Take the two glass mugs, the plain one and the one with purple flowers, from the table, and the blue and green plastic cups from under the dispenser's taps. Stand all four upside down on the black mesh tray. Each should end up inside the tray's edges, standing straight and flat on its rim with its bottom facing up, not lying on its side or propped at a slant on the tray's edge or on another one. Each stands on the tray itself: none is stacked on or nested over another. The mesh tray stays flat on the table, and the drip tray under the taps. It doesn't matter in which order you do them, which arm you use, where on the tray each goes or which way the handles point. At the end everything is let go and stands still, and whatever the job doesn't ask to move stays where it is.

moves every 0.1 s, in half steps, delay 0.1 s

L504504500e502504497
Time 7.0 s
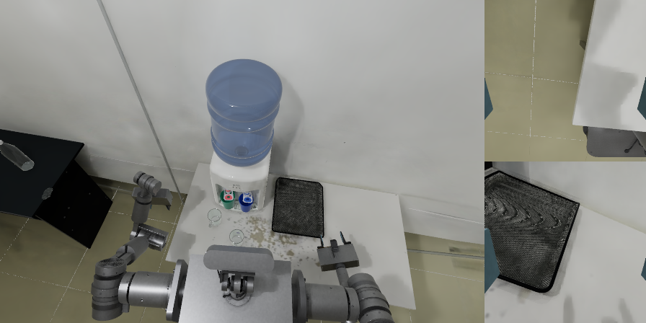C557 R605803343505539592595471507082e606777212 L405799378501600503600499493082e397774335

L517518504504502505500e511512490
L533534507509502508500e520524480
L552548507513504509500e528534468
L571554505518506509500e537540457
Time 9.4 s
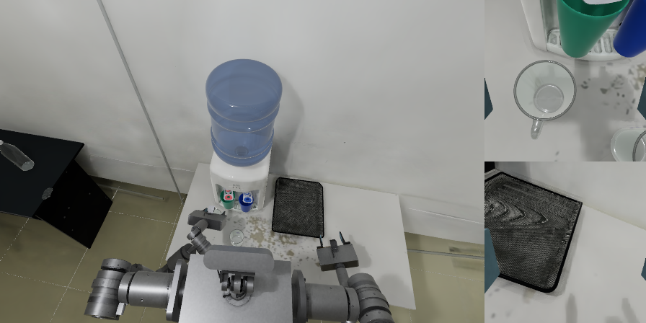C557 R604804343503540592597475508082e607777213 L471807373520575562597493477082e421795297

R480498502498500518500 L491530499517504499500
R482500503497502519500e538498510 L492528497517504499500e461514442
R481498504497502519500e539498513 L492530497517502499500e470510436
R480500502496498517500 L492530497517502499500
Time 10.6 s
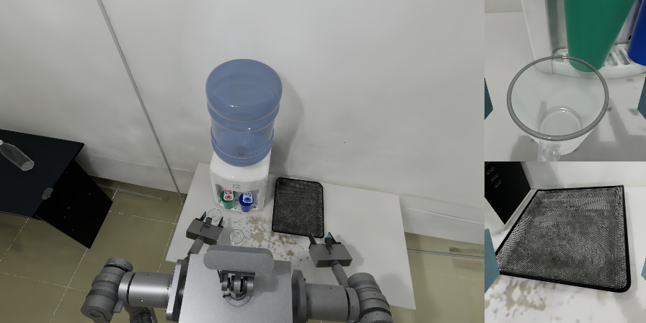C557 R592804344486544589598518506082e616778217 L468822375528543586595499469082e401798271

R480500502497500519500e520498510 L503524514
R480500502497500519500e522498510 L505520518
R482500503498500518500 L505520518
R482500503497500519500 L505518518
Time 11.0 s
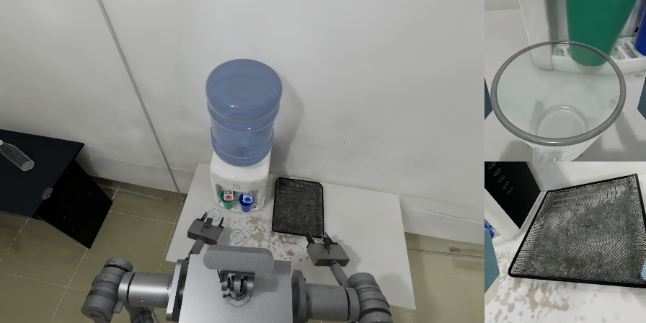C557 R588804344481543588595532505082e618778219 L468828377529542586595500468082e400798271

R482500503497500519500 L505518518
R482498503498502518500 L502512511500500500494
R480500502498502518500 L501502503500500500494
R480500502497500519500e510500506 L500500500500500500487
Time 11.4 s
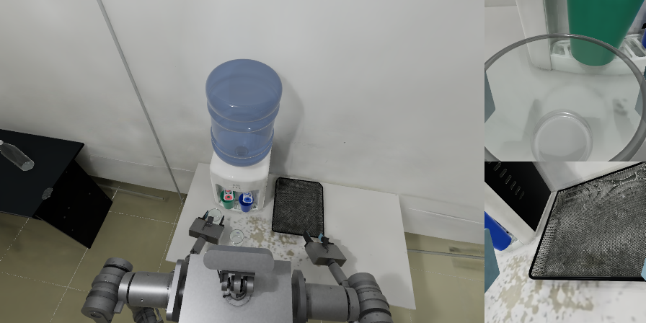C557 R584804344475542587589545503082e618779220 L469830380529542586595500468079e402798274

R482500503497500519500e515500510 L500502500500500500487
R482500503498500518500 L500502500500500500487
R480500502497500519500 L500500500500500500494
R482500503497502519500 L500500500500500500494
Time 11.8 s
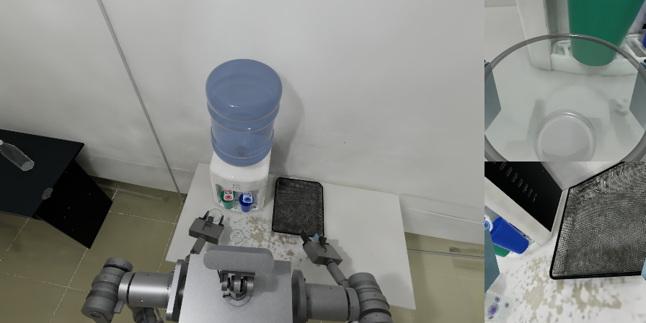C557 R579804345470540587581558502082e619779221 L469830380529542586595500468073e402798274

R482498503498502518500 L500502500500500500494
R480498502497500519500 L500490500500500500504
R480500502497500519500e509502508 L500476500
R482500503498500518500 L501472498
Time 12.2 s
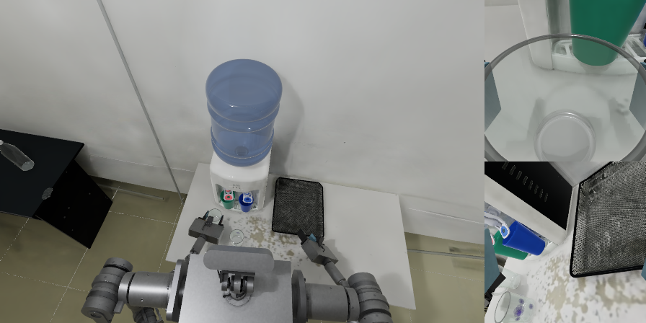C557 R575803345465536586572570500082e618780221 L468829380528543586595500469073e402798274

R482502503496500517500 L503472499
R482500503497502519500 L502474501
R482498503497502519500 L500474500
R490500501498500511500 L500484500
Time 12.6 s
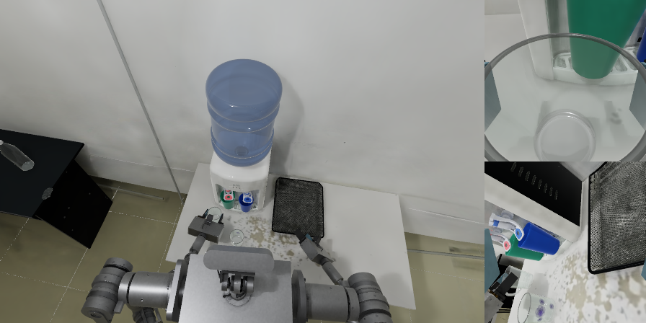C557 R572803346461533586563578499082e619780222 L469824380528543586595500469073e402798274

R490500501499500509500 L500486500
R487500501499500513500 L500482500
R487500501497500512500 L502482501
R487492501496500517500 L502480501
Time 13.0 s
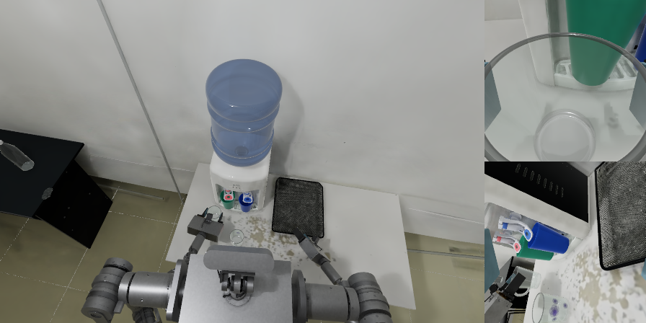C557 R569803346457530585554584497082e618781223 L469820380528543586595500469073e402798275

R483480504497502527500 L500474500
R489488502499502516500 L500484500
R490488501498500515500 L500484500e513500491
R483482501496500526500e510500506 L500478500e515500491
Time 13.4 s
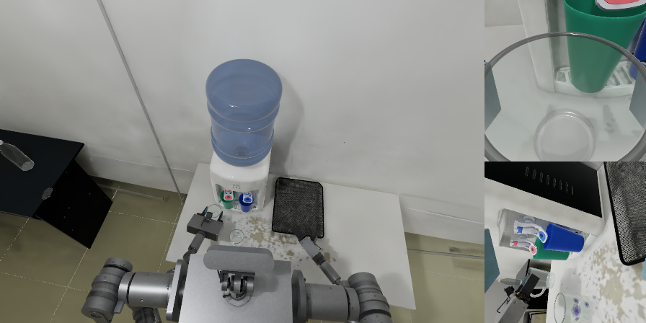C557 R566801346454526585541591494082e618781223 L469816380528542586595500468073e402799275

R489488502498500515500 L500484500
R490490501498500515500 L502484501
R485480502497502524500 L502476501
R490488501498502515500 L502484501
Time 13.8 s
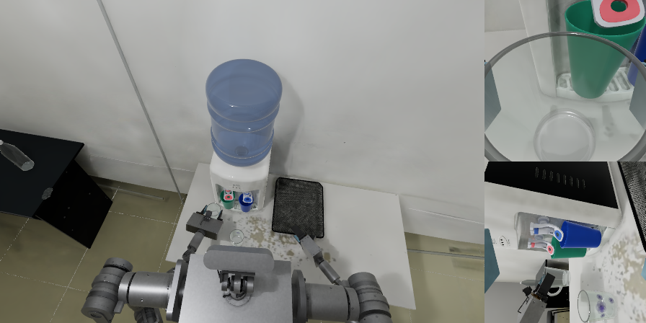C557 R563798347451521585527596492082e619782224 L468813380528543586595500469073e404799275

R497496501 L500496500
hold
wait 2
L509498496499500494500e504500498
L533498485494502480500e511500490
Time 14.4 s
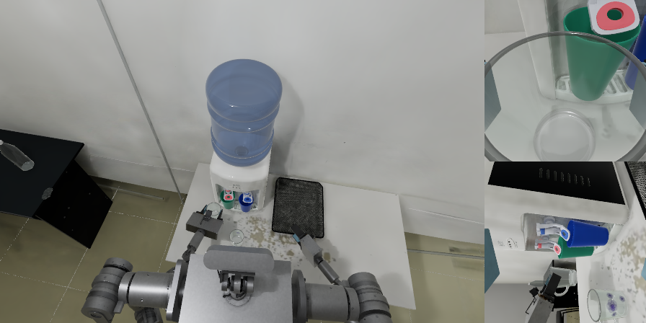C557 R562797347451520585523597491082e618782224 L469811380529542586595499469073e405799275

L564498474487504461500e522498481
L587492463481504445500e533496471
L600480455475502432500e540494466
L605466451471500422500e544492461
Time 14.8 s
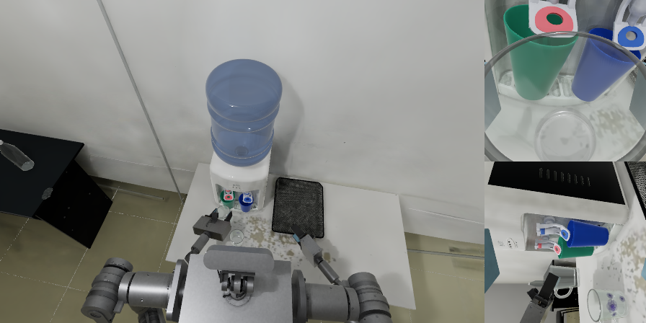C557 R562797347451520585523597491082e618782224 L484809374545539581588464468073e410798271

L605454451469500419500e547488459
L597444453466502416500e547486459
L581436459466502419500e545484462
L563434469468500427500e542484468
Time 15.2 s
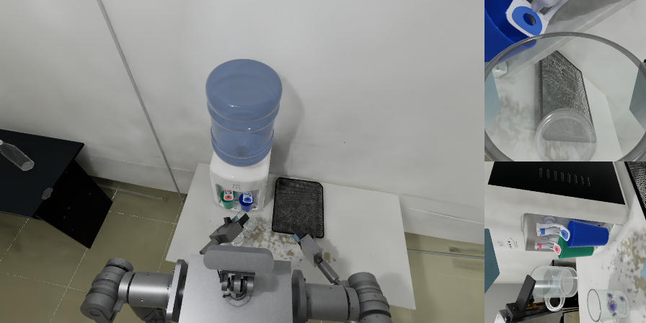C557 R562797347451520585523597491082e618782224 L506798364565522572548414483073e419796263

L546442477472498440500e535486475
L530454483480500454500e526488481
L515474491488500474500e515492488
L506490499495500490500e507498497
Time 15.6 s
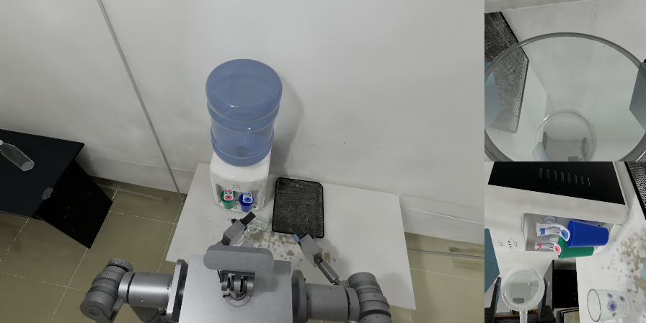C557 R562797347451520585523597491082e618782224 L514787359571507570510401500073e426793258

hold
hold
hold
hold
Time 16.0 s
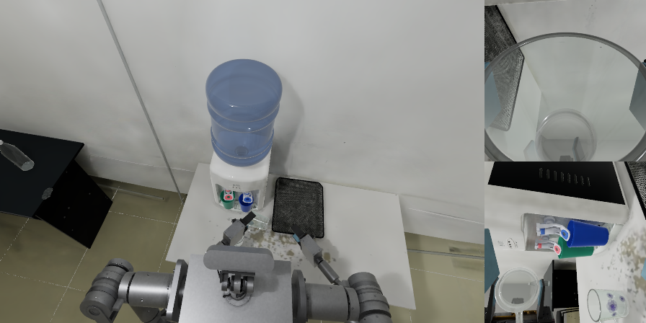C557 R562797347451520585523597491082e617782224 L515787359572506569508400501073e426793257

R481498497497500508500e485504498
R434492489489502524500e440512490
R388476483481502540500e389516484
R369454483479504548500e360510485
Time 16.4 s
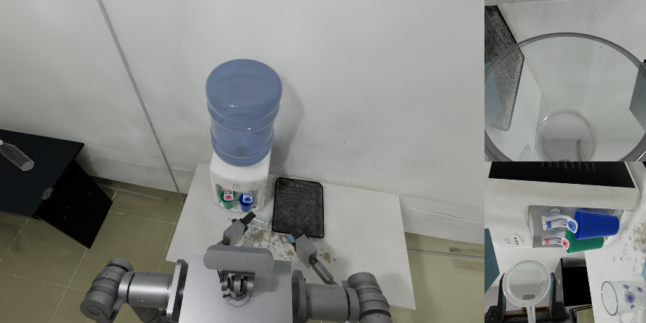C557 R552795345449518584511598486082e609783223 L515787359572506569508400501073e426793257

R381440490483504546500e369498490
R424454497488502530500e412494496
R471478501495500511500e463496498
R496494500
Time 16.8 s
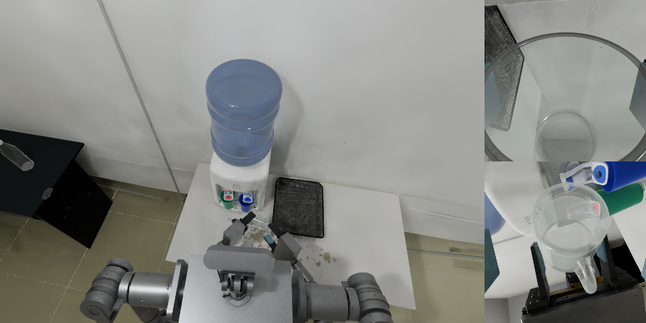C557 R532785343446513583485596475082e587784222 L515787359572506569508400501073e426793257

hold
hold
hold
R496504510
R493506519
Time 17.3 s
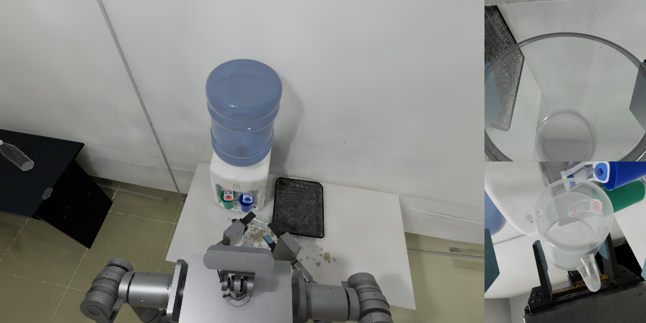C557 R531785343446513583484595475082e586784222 L515787359572506569508400501073e426793257

R492506523
R492506523
R492506521
R490504520
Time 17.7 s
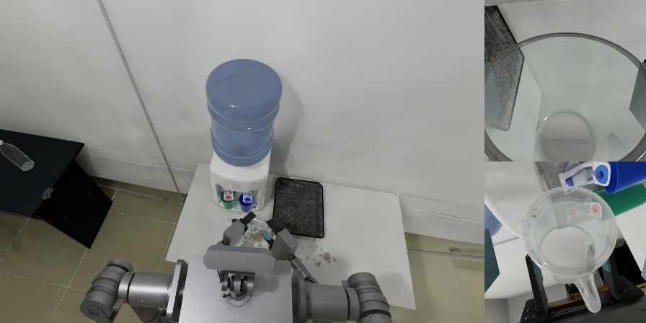C557 R530787348446513583485596475082e585786226 L515787359572506569508400501073e426793257

R487502520e501512524
R487502520e503512525
R487502520
R487502520 Le490506508
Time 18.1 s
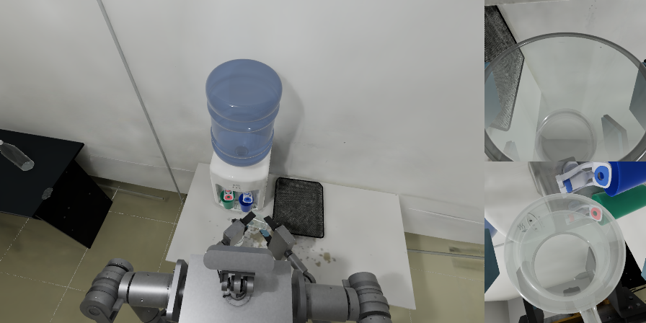C557 R528788352446514583485595474082e584789231 L515787359572506569508400501073e426793257

R492500512 Le489506510
R498500503499500502494
R500500500499500502494
R500500500500500500487
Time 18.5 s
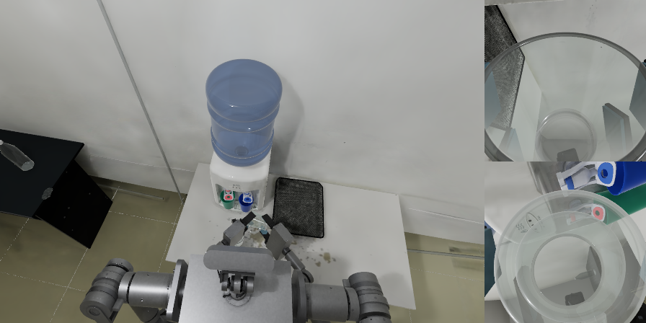C557 R526788354445513583485595475080e582789233 L515787359572506569508400501073e425793258

R500500500500500500487
R500500500500500500487
R500500500500500500487
R500500500500500500487
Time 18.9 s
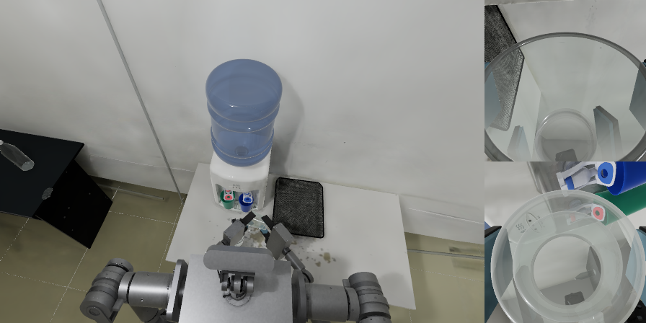C557 R526788354445513583485595475064e582789233 L515787359572506570507400502073e425793258

R500500500500500500487
R500500500500500500494
R500500500500500500494
R500500500500500500494 L500500500500500500514
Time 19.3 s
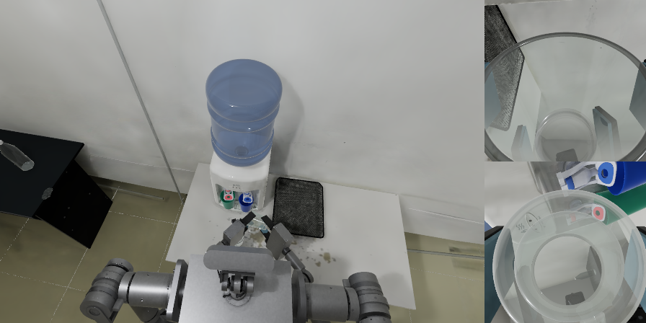C557 R526788354445513583484595475061e582789233 L515787359572506570507400502073e425793258

R500500500500500500504 L500500500500500500510
L500500500502500501505
hold
hold
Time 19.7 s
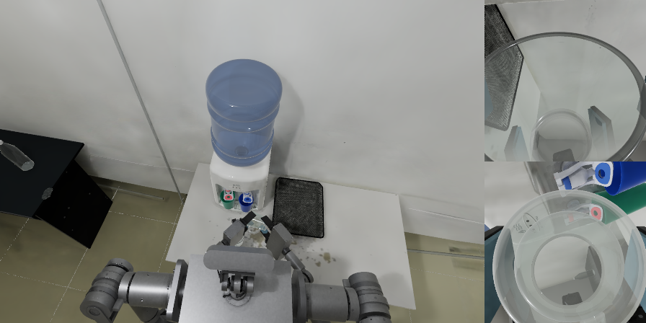C557 R526789354445514583485595474061e583789233 L515787359572506569507400502082e425793258

hold
R506500502 L492500497
R511502505 L486500496
R517494506e530508512 L484492495
R522486507e534510514 L483484494
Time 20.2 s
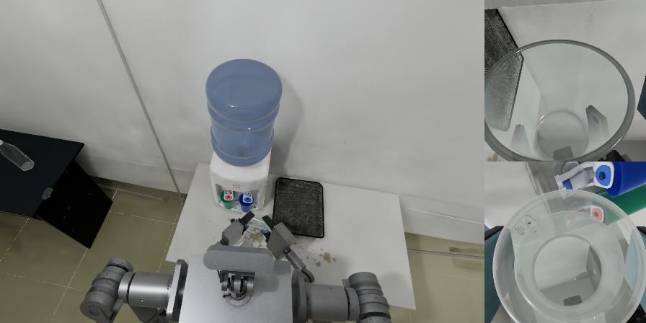C557 R527788354445514583484595473061e584790234 L513786359572506570507400501082e423794258

R522484507 L483480494
R521484508 L483480494
R521484508 L481482493e470510514
R522484507 L481482493e467510515
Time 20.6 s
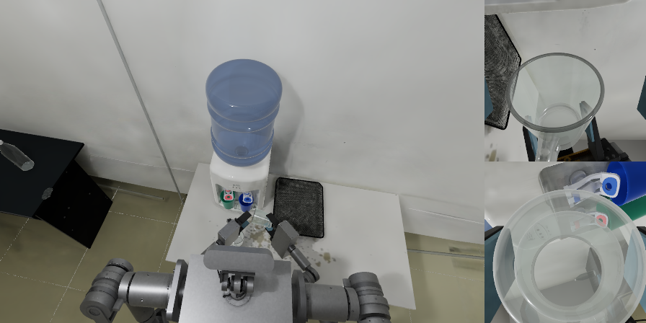C557 R531786356445514583485595474061e589791237 L510782357572505570507400501082e420795258

R514490504 L490488496
R503496502
hold
hold
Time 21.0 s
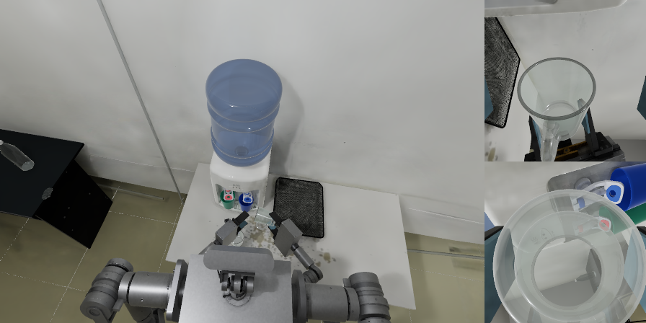C557 R534784357446514583485595474061e592792238 L507780356572505570507400501082e416796260

hold
R500508504500500496500e501502503
R498530515501496479500e508506521
R499558528501490461500e517514548
R510580544502486444500e524518570
R526594559504484431500e530516590
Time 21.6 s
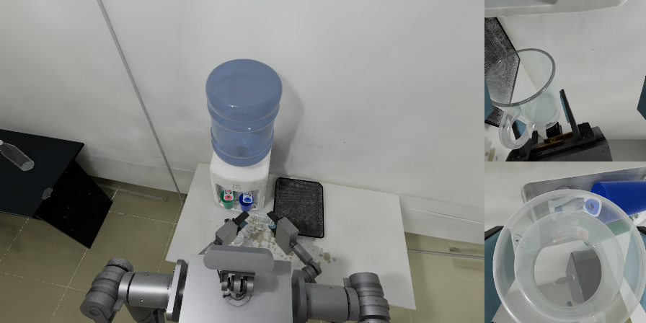C557 R534794361446526580507596474061e594794246 L507780356572505570507400501082e416796260

R551598573503482421500e537510606
R580596582500482415500e539502617
R610578592498482413500e540492623
R633554592495484414500e542480624
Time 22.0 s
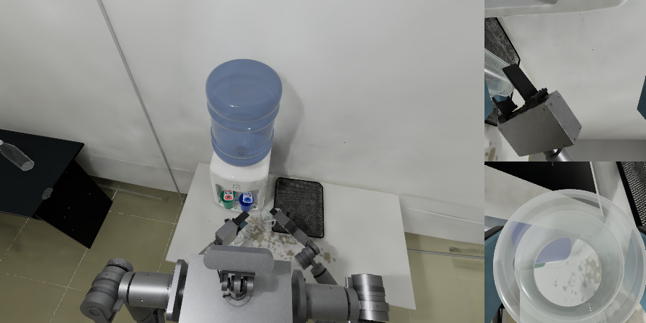C557 R548815376460556573564574479061e601795268 L507780356572505570507400501082e416796260

R650532588492488419500e542470617
R655506577491490425500e537464606
R646488562487494435500e532460591
R624476548487496449500e525462575
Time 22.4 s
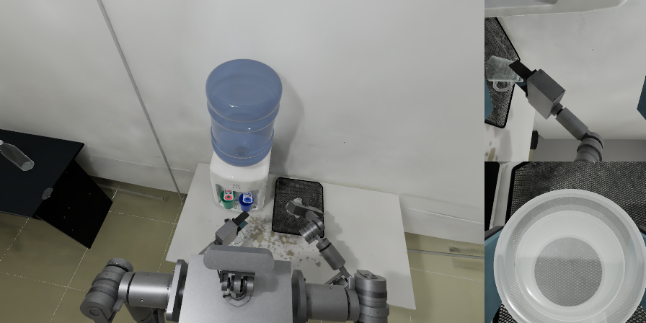C557 R580822392493576565596523483061e609789290 L507780356572505570507400501082e416796260

R594474534489498465500e521470553
R555482518493500481500e511480531
R521492508499500494500e505492510
R503498502
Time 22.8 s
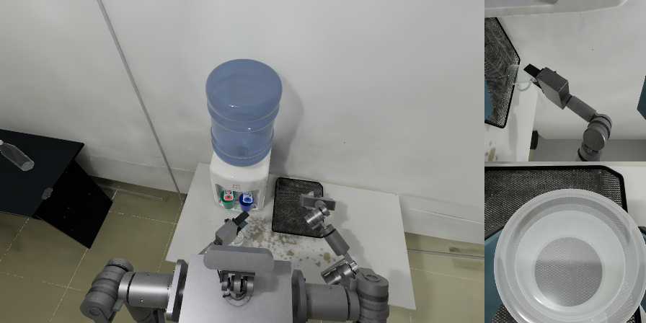C557 R596818398509580560599500484061e613784301 L507780356572505570507400501082e416796260

hold
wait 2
L499516494504500509500e498500496
L492552486517500537500e481500493
L482592472534504566500e460502491
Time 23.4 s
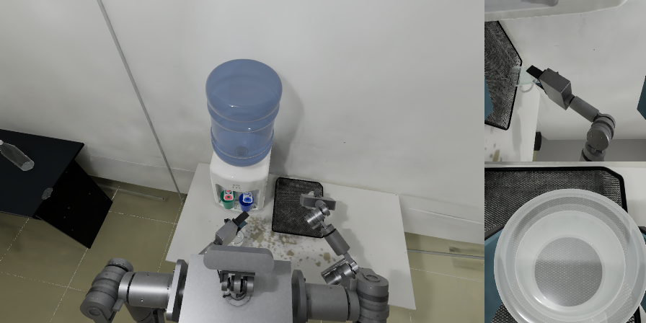C557 R596818398509580560599501484061e613784301 L507782356571508570514401497082e414796260

L468618461547510587500e443502490
L452626455554516598500e434500489
L446618454555518599500e434498491
L446596458553520588500e440496493
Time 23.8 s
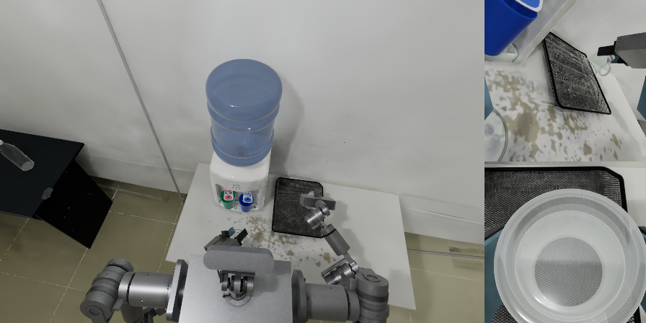C557 R596818398509580560599501484061e613784301 L499806348564528572569438462082e403796258

L453570465541520569500e452494493
L469542478525512542500e469496497
L489516491509504515500e488498500
L499504497
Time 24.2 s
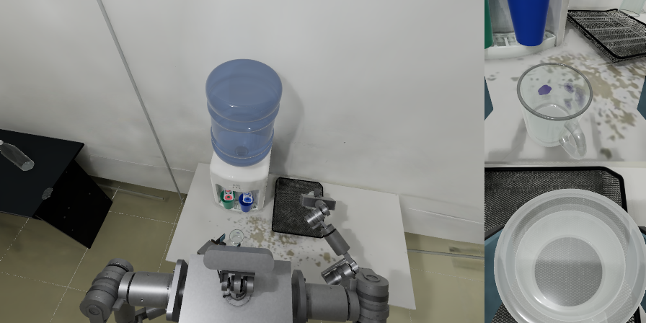C557 R596818398509580560599501484061e613784301 L491819343558535574581484444082e395795257

hold
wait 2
R501510498 L504508505501498506500
R501520498 L507516512502498511500
R501524498 L509518513502498511500e542498479
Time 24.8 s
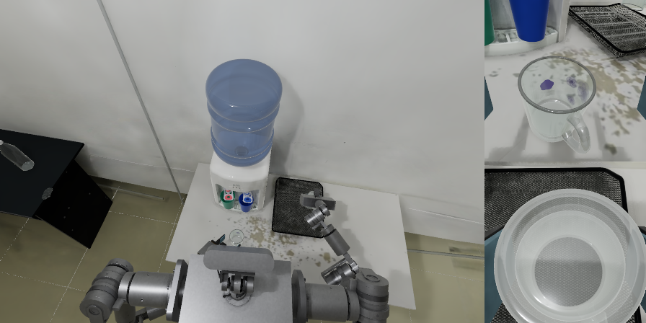C557 R596819399509579560599501484061e613784301 L491821342556537574582487444082e396795256

R500524500 L509518513502498511500e547494471
R500524500 L507522512501496513500
R501524498 L509520513501496513500
R501524498 L509518515502498508500
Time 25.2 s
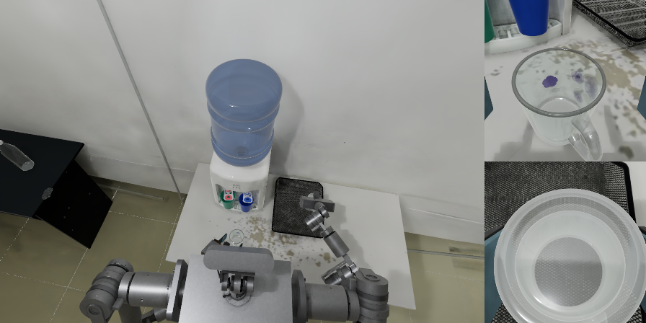C557 R597824398509579560599500484061e613785299 L493825345551541575584496445082e404795254

R500524500 L509516515501498506500e529498499
R500522500 L509518515e526498500
R501520498 L511516516
R501516498 L509518515
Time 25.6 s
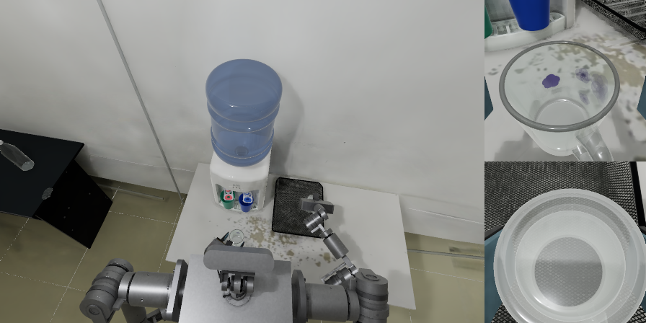C557 R598829398510580560599500484061e613786297 L495828348549542576584499446082e409795254

R500512500 L509516515
R500510500 L508516517
R498510499 L508516517
R498506499500500500522 L504510509500500500494
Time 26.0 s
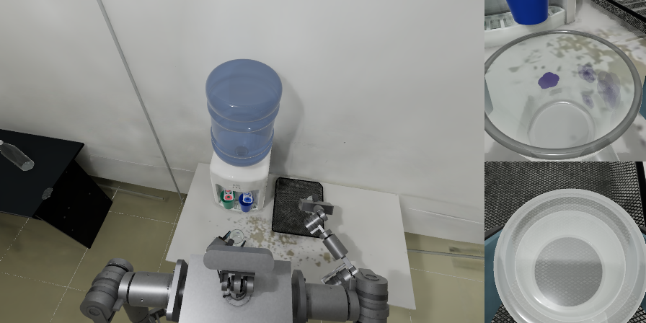C557 R598831398510580560599500484061e613786297 L497832350549542576584500446082e411796258

R500502500500500500522 L501502503500500500494
R500500500500500500511 L500500500500500500487
L500500500500500500487
L500500500500500500487
